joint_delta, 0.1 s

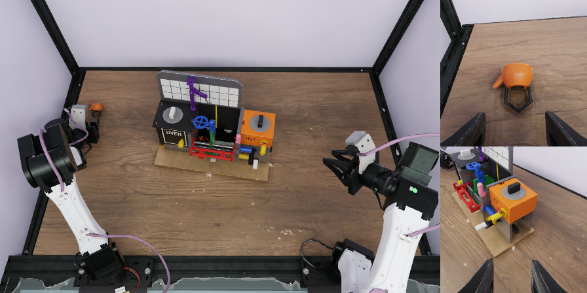R joints -29 46 51 -58 -59 -51, 217 -252 265, 68 60 -42, 68 -74 4, 27. L joints 26 127 55 48 30 12, 493 464 33, 93 -9 -35, -9 -100 -1, 47. Camera -178 25 979, 51 -1 -86, 0 -100 1

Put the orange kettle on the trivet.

R500500487505457500501 L500500500500500500499
